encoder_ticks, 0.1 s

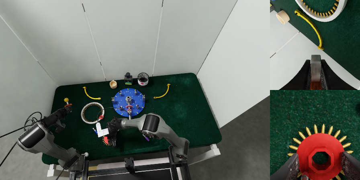R joints 68 126 -77 20 34 -52, 135 126 20, -8 30 -95, 97 24 -1, 59. L joints 44 96 -35 -79 54 -96, 319 379 137, 71 -42 -57, -9 74 -67, 12. Camera -141 -42 1051, 53 -3 -85, -8 -100 -1
2816,3484,1168,2271,2433,1455,59,2553,3143,1646,1150,2663,961,12

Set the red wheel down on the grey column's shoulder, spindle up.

2815,3483,1161,2284,2431,1440,59,2553,3143,1646,1150,2663,961,1
